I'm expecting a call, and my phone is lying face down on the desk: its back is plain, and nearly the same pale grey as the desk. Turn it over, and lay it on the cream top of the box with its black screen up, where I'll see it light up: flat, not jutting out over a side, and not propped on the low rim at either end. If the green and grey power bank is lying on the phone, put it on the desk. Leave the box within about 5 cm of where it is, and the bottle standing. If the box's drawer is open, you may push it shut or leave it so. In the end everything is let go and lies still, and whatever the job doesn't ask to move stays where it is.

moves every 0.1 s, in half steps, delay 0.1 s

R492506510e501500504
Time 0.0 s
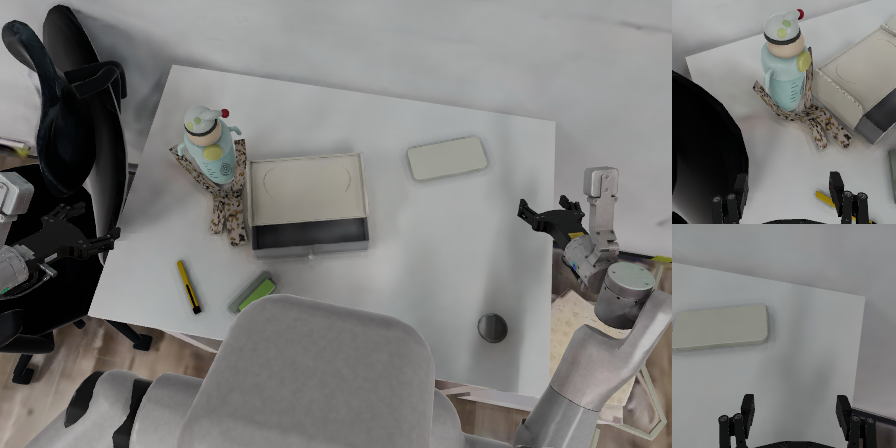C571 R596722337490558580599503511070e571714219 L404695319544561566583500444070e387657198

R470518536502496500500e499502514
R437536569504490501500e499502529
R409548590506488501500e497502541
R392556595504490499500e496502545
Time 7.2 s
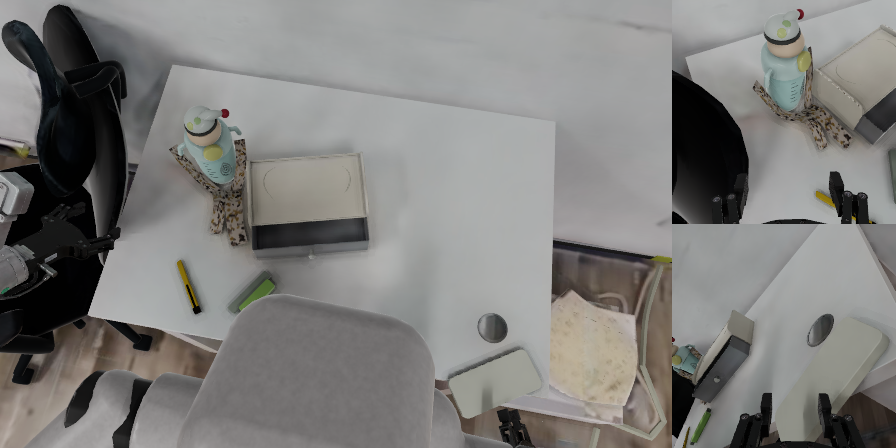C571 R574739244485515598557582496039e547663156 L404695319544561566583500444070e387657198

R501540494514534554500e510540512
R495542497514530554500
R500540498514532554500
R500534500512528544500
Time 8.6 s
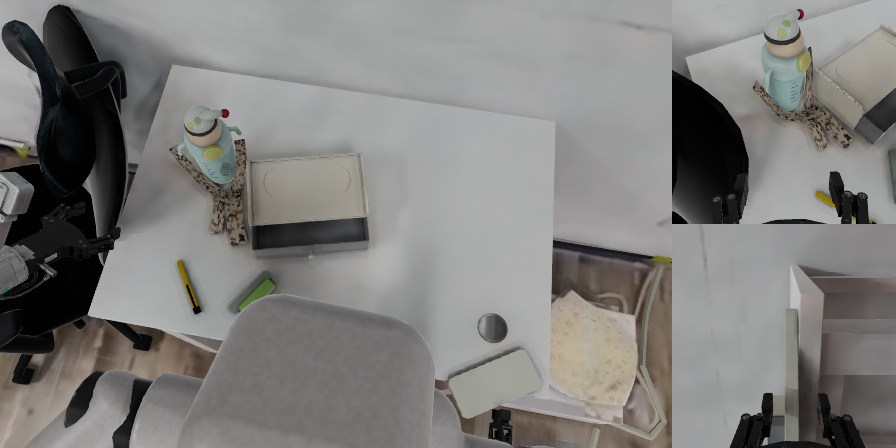C571 R575751245518501598500600499037e547675161 L404695319544561566583500444070e387657198

R499498537500500500492e525506502
R495498527500498500494
R496498513502498500468
R499498506502500500471
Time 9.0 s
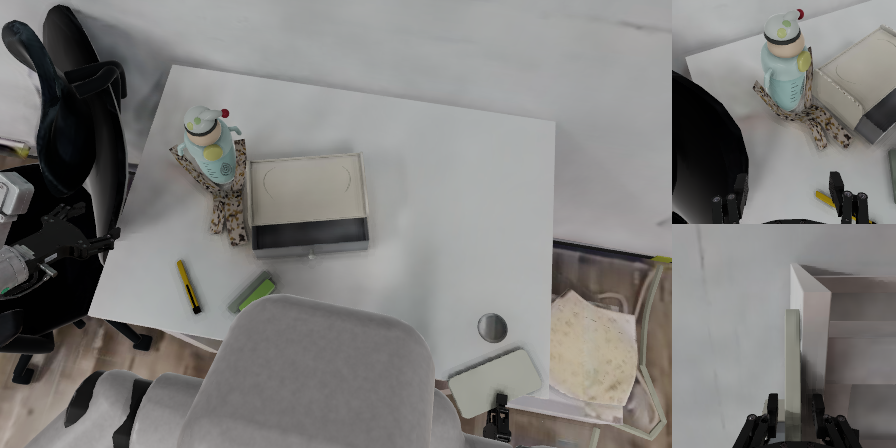C571 R574751251518501598500600499023e549676161 L404695319544561566583500444070e387657198

R500498502500500500483
R500500500500500500488
R500500500500500500488
R500500498500500500488
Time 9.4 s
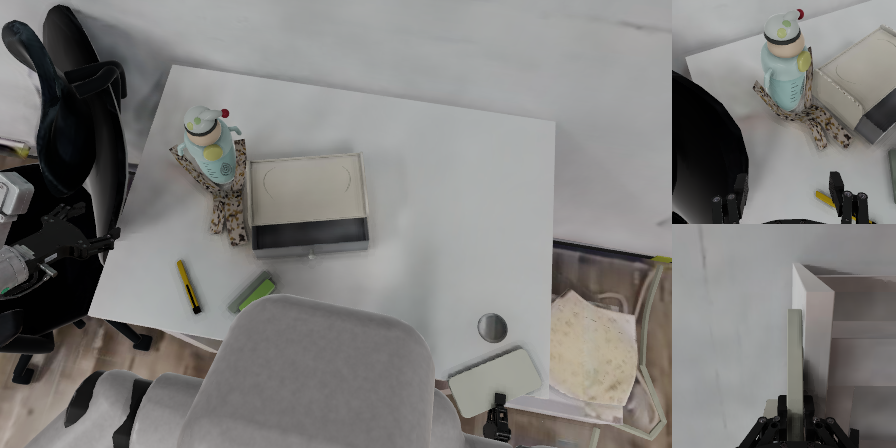C571 R574750252518500598500600500013e549676161 L404695319544561566583500444070e387657198

R500490502
R501480504
R501468508
R503460508e517468485
R503462508e522470486
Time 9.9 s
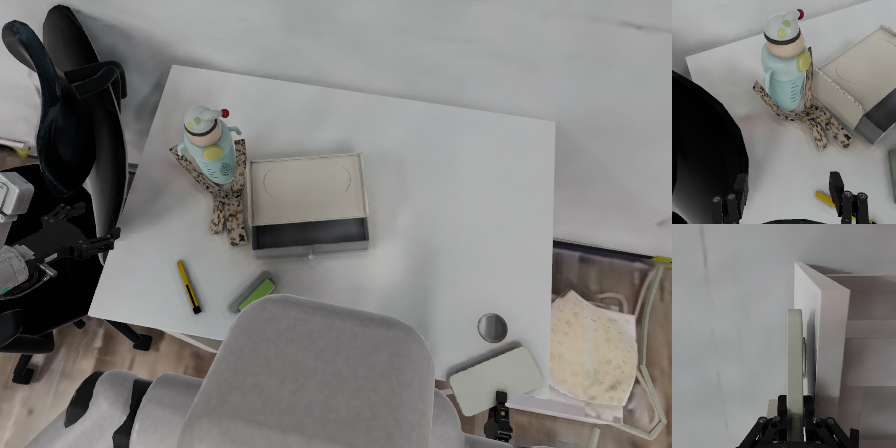C571 R575747253518500598500600500013e549674160 L404695319544561566583500444070e387657198

R497470507
R498482502
R500490500
R502496500
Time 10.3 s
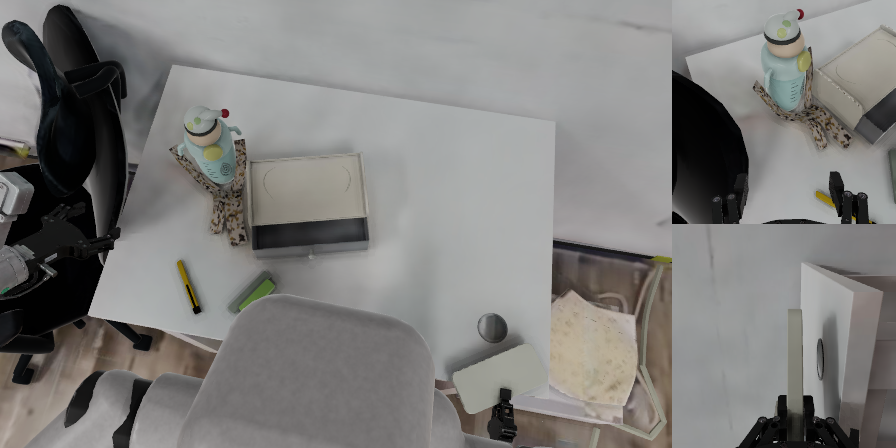C571 R575742254518500598500600500013e551670158 L404695319544561566583500444070e387657198

R502496502
R502496502
R502496502
R500496502
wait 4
R486486515497496486490
R473472529497490472490
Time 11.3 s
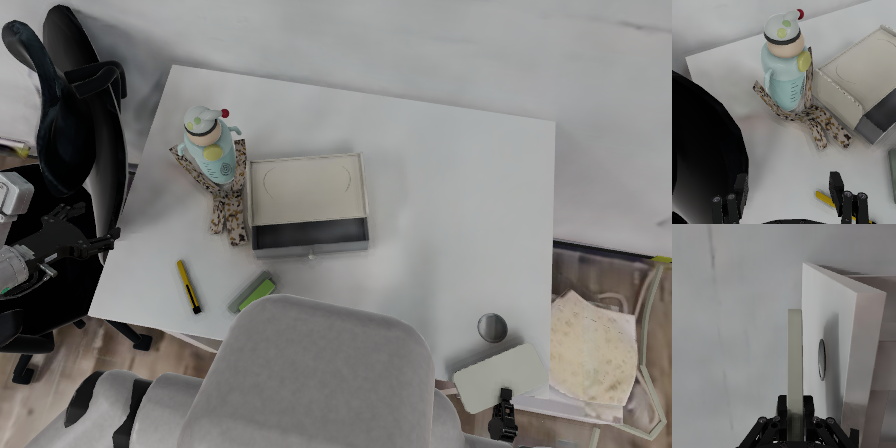C571 R574741254517500598502600499013e551669158 L404695319544561566583500444070e387657198

R456456547496484458490
R445450555496482448490
R437442565499482441490
R434444569499480439490e514492497
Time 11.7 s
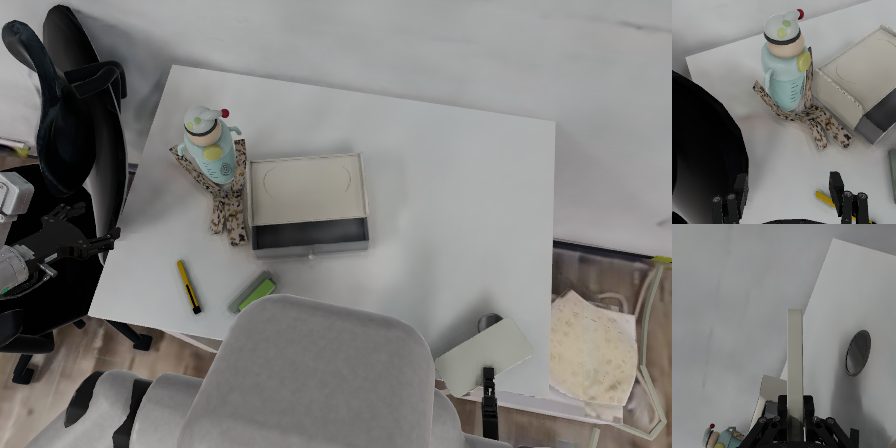C571 R565733264505499600536593499013e551667157 L404695319544561566583500444070e387657198

R434446571503480438490e518502501
R432448572506478436490
R432452574509480437490
R435452577511482437490
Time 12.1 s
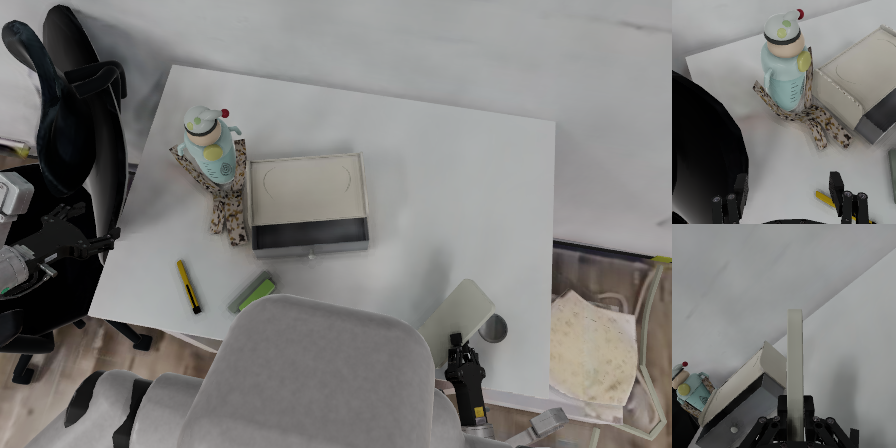C571 R550724278488500599574566508013e552668157 L404695319544561566583500444070e387657198

R437454577515482436490
R439452576517482438490e506548521
R437454577517482438490e515556526
R433452578517480438490
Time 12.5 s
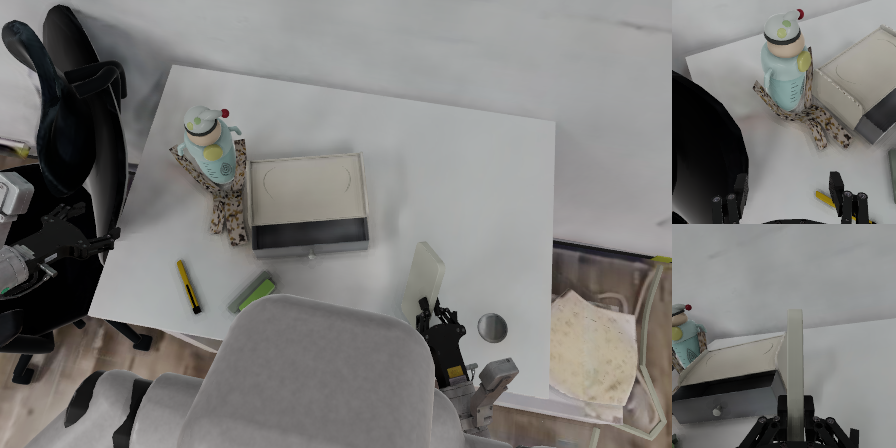C571 R536717292474502597594523525013e552676161 L404695319544561566583500444070e387657198

R435454579519482439490
R437454579521482439490
R437460579521480439490e535584567
R437462579524478441490e546588581
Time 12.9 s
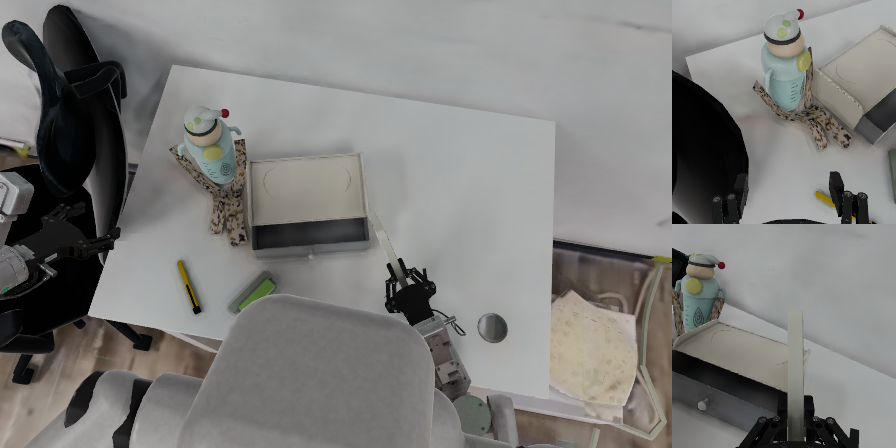C571 R522711307461508592589476540013e554689169 L404695319544561566583500444070e387657198

R433468578523476439490
R433474578521476439490
R435482575521474439490
R437488575521472439490
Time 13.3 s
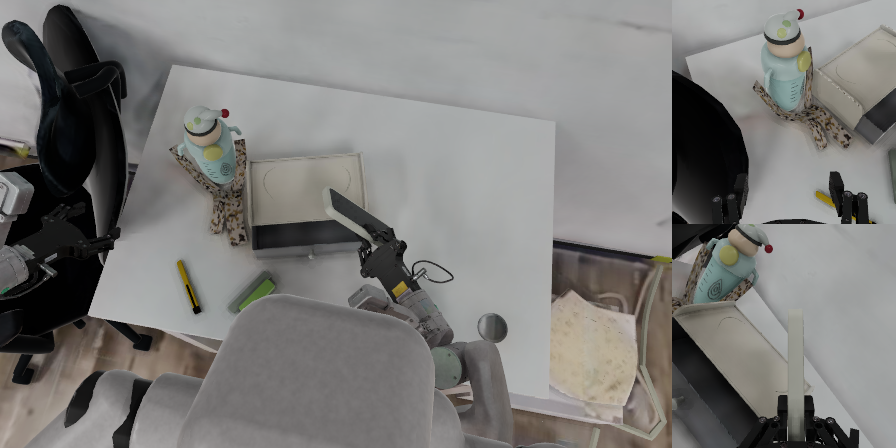C571 R509709321451517585560436548013e561705188 L404695319544561566583500444070e387657198

R435498577516470442490
R433502579512470443490
R437508579507474452490
R437512577503476461490
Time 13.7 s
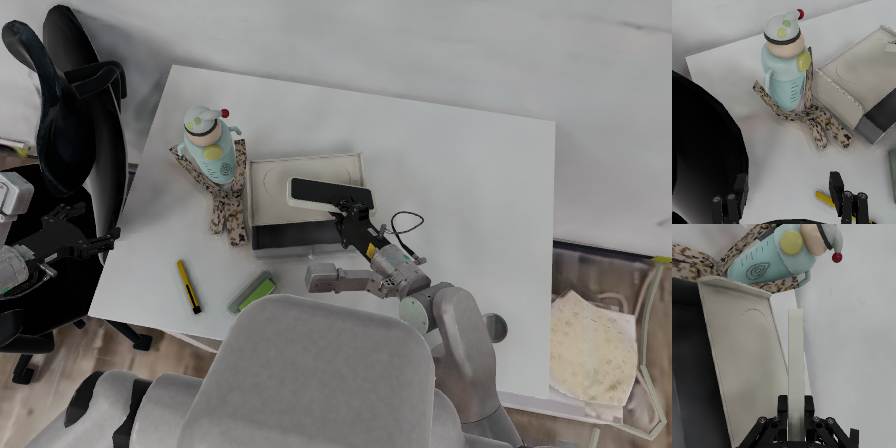C571 R496713334444535575517416552013e566714215 L404695319544561566583500444070e387657198

R447520565499484474490e498496622
R455522555499488482490e499490596
R474526535498494490490
R484520521
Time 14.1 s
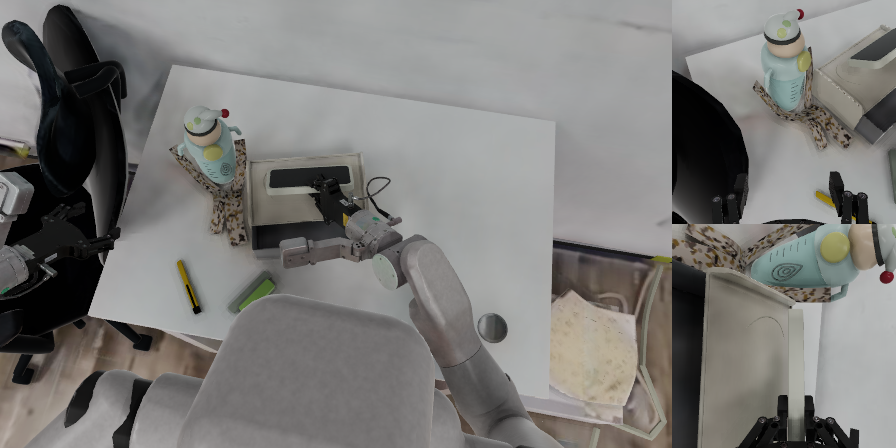C571 R487719344443547568496416555013e566715236 L404695319544561566583500444070e387657198

R490510510
R494502503
R496494503
R496494503
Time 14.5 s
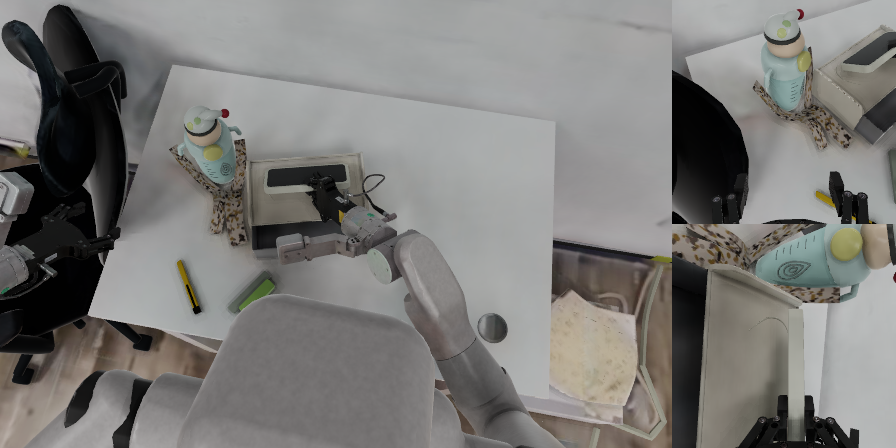C571 R486722346443548567495417555013e565714238 L404695319544561566583500444070e387657198

R496494503
R496494503
R498496502
hold
hold
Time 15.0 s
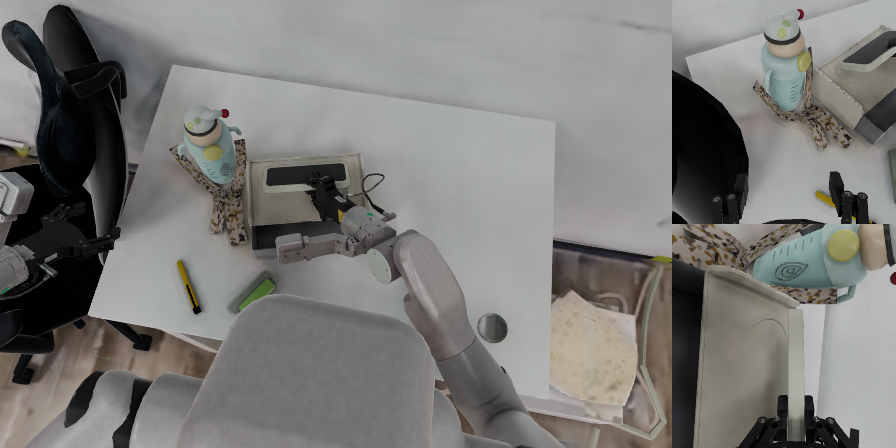C571 R486721346443547567496416555013e565714239 L404695319544561566583500444070e387657198

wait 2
R500504500
R500506500
R500512500
R500516498
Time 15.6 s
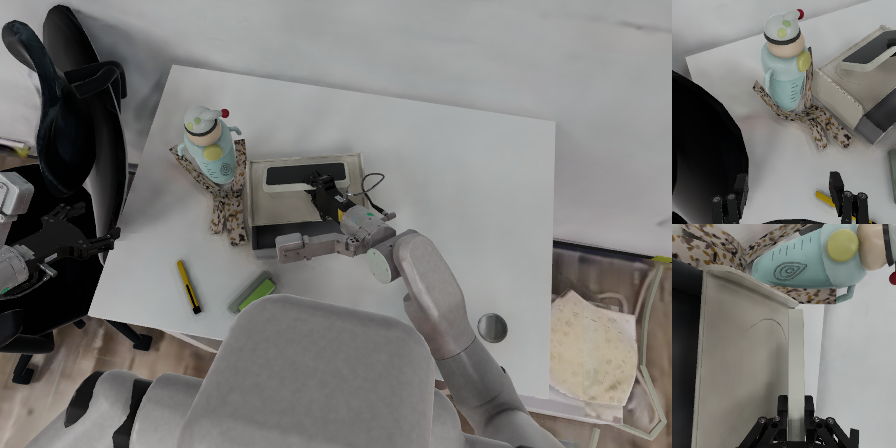C571 R485721347443546568496416554013e565714239 L404695319544561566583500444070e387657198

R500518498e517496503
R502516498e519496505
R506510501500500498540
R504504501500500500540
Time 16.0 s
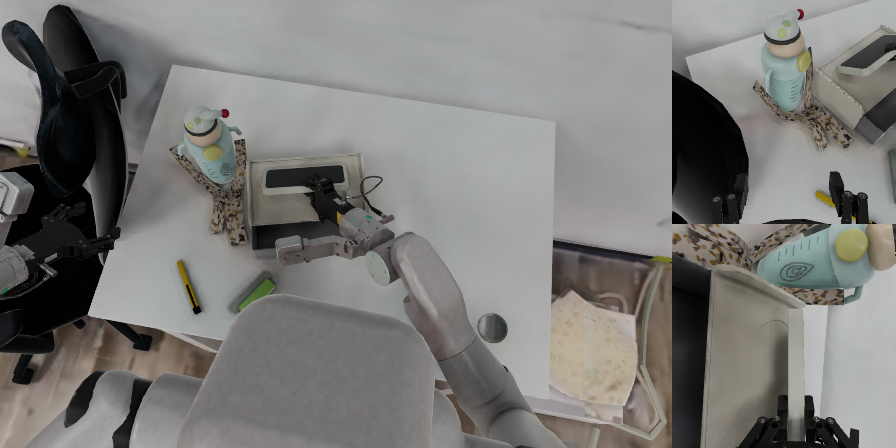C571 R485724346443546568496416554016e567714239 L404695319544561566583500444070e387657198

R502502500500500500538
R502506498498500498518
R502506498498500498506
R502504500
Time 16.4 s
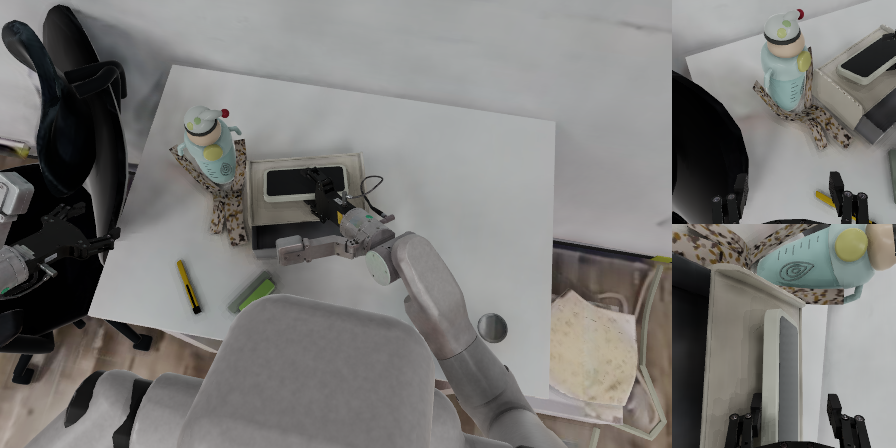C571 R485724346443546567496416554056e567714239 L404695319544561566583500444070e387657198

hold
hold
hold
R501500492
R501500484
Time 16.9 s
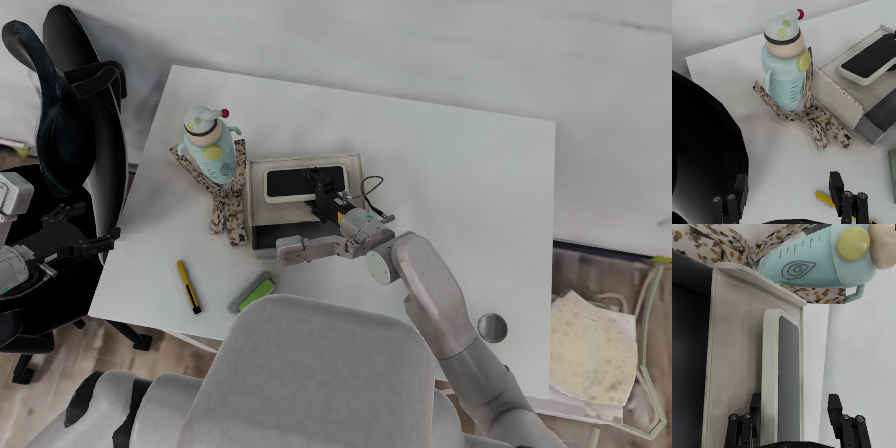C571 R485724346443547567496416554057e567714239 L404695319544561566583500444070e387657198

R503500471
R503500463
R508492456506500501500
R513484451513500502500
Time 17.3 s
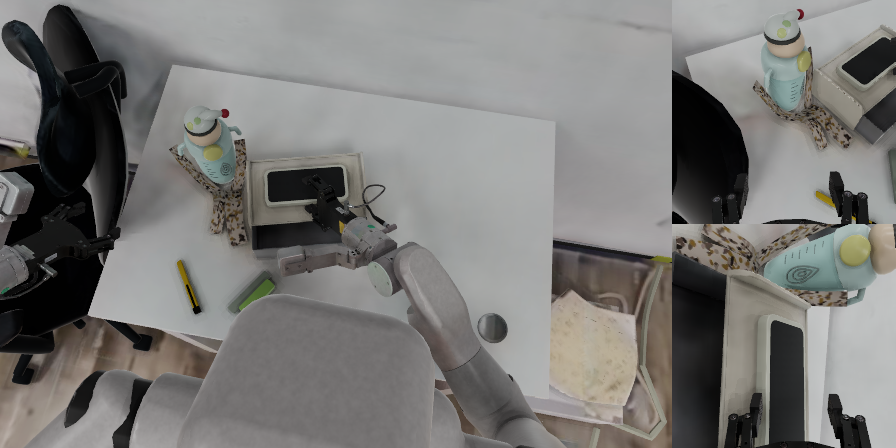C571 R486723341443546568496415553057e569714234 L404695319544561566583500444070e387657198

R522474443521500502500
R528464440527500501500
R525472447522498500500
R518478456518498501500e544480453
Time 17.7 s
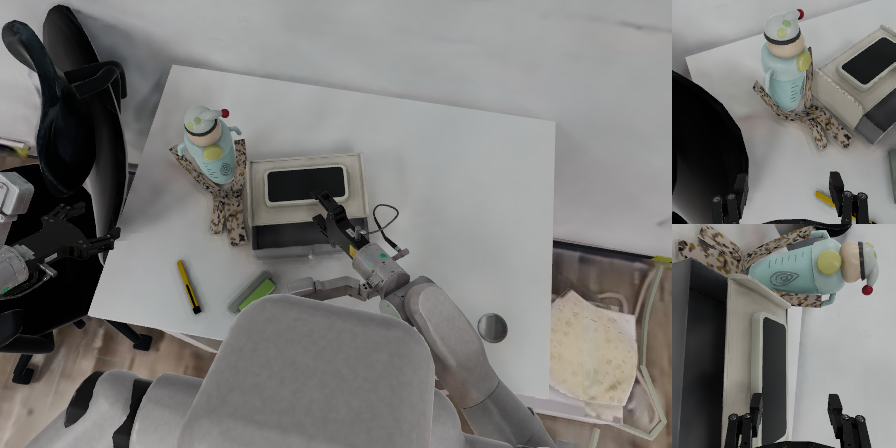C571 R491716332443533575497408539057e576712223 L404695319544561566583500444070e387657198

R510490476510500500500
R504502487
hold
hold
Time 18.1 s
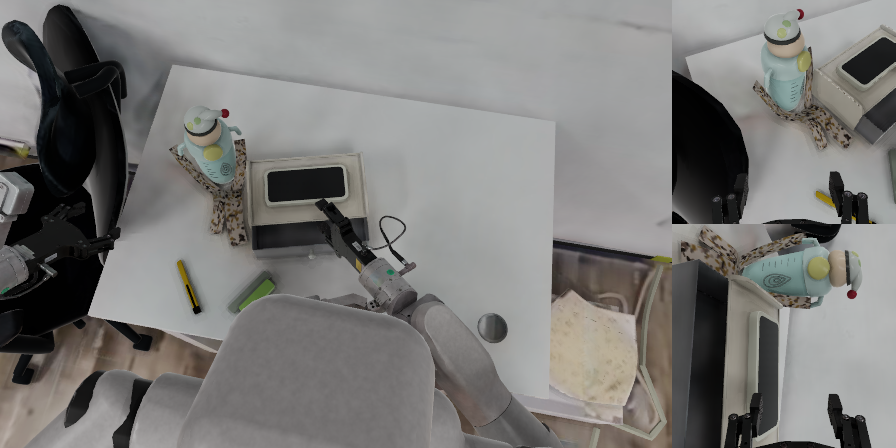C571 R492714328442528577497405533057e581710218 L404695319544561566583500444070e387657198

hold
hold
hold
hold
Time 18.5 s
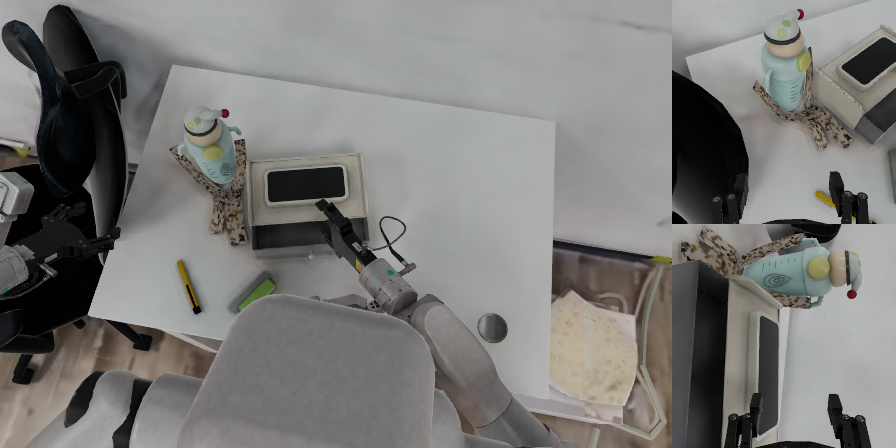C571 R492714327442528577497405533057e581710217 L404695319544561566583500444070e387657198

hold
hold
hold
hold
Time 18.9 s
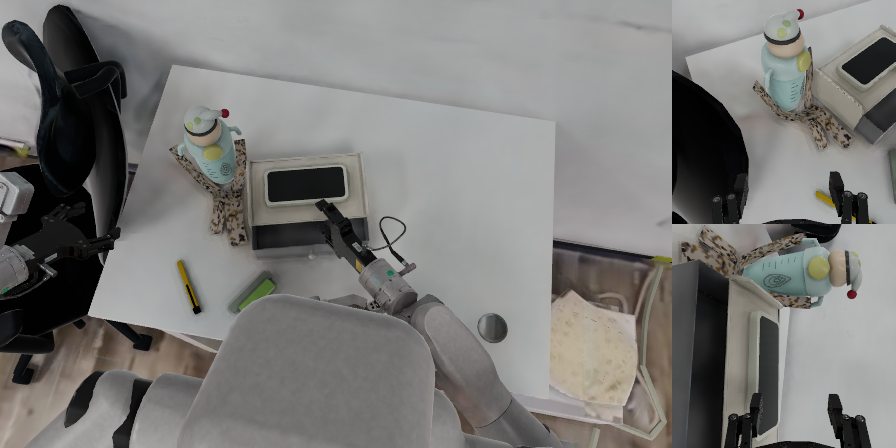C571 R492714327442528577497405533057e581710217 L404695319544561566583500444070e387657198

hold
hold
hold
hold
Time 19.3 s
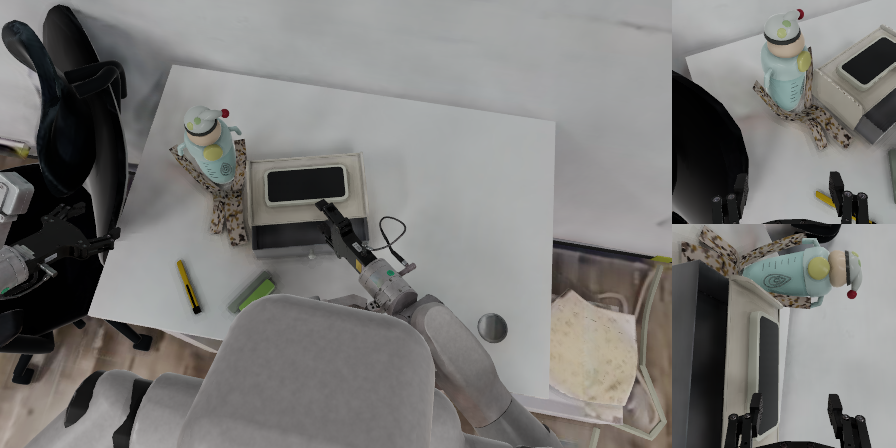C571 R492714327442528577497405533057e581710217 L404695319544561566583500444070e387657198

done
